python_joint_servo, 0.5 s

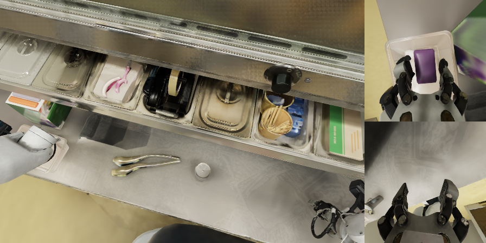R joints -86 48 74 -130 85 31 11, 338 -368 97, 32 -2 -95, -57 -80 -17, 84. L joints 108 26 -73 -105 -103 41 35, 313 644 38, 13 63 -76, 98 -21 0, 65. Camera 182 27 864, 41 11 -91, 26 -97 0
right.servo_j([-1.501, 0.840, 1.300, -2.260, 1.490, 0.540, 0.196])
right.gripper.move(0.084)
left.servo_j([1.886, 0.448, -1.271, -1.839, -1.804, 0.718, 0.607])
left.gripper.move(0.065)

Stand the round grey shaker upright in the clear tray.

left.servo_j([1.671, 0.680, -1.110, -1.921, -1.871, 0.718, 0.450])
left.gripper.move(0.100)
